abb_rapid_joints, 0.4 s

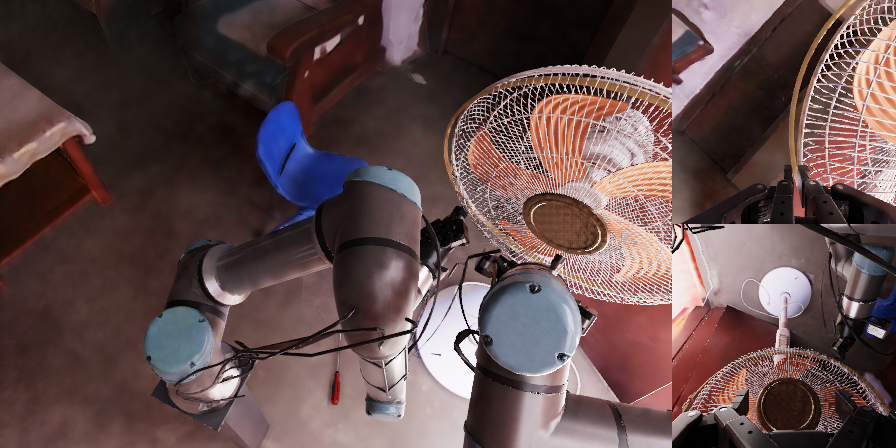R joints 105 -142 120 -104 -107 22, 238 -185 1074, 62 -15 -77, 22 97 -1, 88. L joints 18 -41 123 -266 -30 141, 501 -58 813, 98 -21 3, -18 -72 67, 9. Camera -142 -61 1676, 49 23 -84, 42 -91 0
T_ROB_R: MoveAbsJ [104.5,-141.9,120.4,-104.4,-107.1,21.8], vmax, fine, tool0;
T_ROB_R: g_MoveTo 87.6;
T_ROB_L: MoveAbsJ [17.9,-41.0,123.4,-265.9,-30.1,141.2], vmax, fine, tool0;
T_ROB_L: g_MoveTo 9.1;

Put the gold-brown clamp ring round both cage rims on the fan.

T_ROB_L: MoveAbsJ [15.3,-42.3,128.0,-269.4,-27.5,141.6], vmax, fine, tool0;
